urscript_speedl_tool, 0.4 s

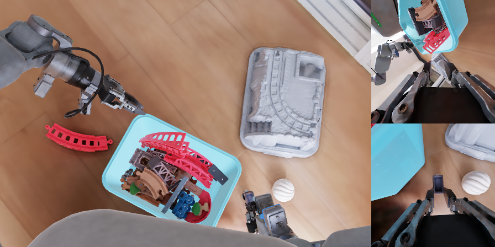R 180 1156 72, -14 89 44, 95 0 30, 23. L -111 998 296, 75 59 -31, -23 67 70, 31. Camera 1203, 0 97 25, 100 0 0

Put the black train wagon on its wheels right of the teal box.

speedl(in_tool([0.000, 0.000, 0.000, 0.00, 0.00, 0.00]), a=5) # right
rq_move(255) # right
speedl(in_tool([-0.007, -0.051, 0.055, -0.04, 0.44, 0.54]), a=5) # left
rq_move(181) # left
